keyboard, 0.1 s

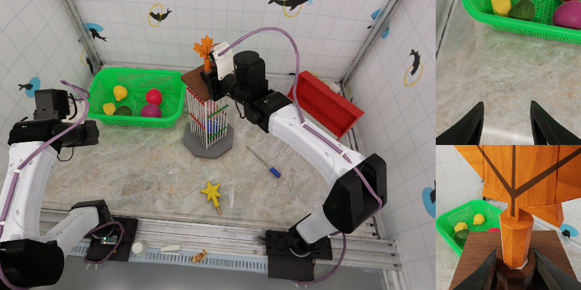R -18 494 541, -60 29 75, 78 1 63, 28. L -371 630 418, -7 83 56, 99 0 13, 40. Camera 829, 2 85 52, 100 -2 0

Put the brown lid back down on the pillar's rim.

R> x7 L> x1
